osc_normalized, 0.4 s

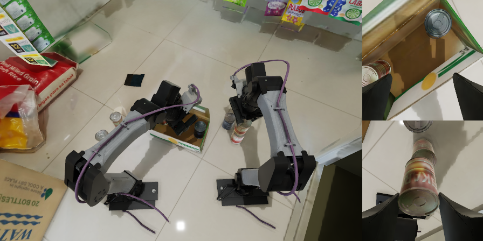R 220 -231 190, 23 4 -97, 25 -97 2, 53. L 241 16 176, 35 -54 -76, -87 -49 -4, 83. Camera -158 19 900, 48 0 -88, -3 -100 -2

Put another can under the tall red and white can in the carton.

[-0.020, 0.237, 0.002, 0.003, 0.016, 0.181, 0.10, -0.054, 0.287, 0.041, 0.086, 0.048, 0.158, -0.89]
